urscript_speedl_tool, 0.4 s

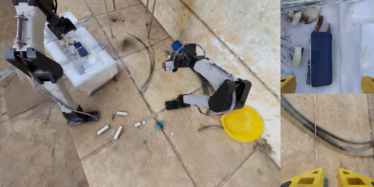R 241 569 415, -56 74 37, -25 -58 77, 13. L -421 467 542, -17 88 45, 76 -18 63, 66. Camera 702, 8 95 31, 100 -9 0

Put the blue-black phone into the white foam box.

halt
